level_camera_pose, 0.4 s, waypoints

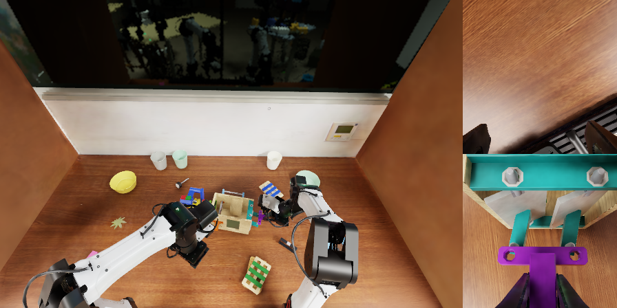R 163 784 395, -56 82 11, 18 0 98, 16. L -114 723 228, 0 100 -2, 83 -1 -56, 64. Camera 886, 2 73 69, 100 -3 0
R541696349444582511518500598016 L472681307500600498583499444064

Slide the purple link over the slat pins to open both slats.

R539697348440579511517500598011
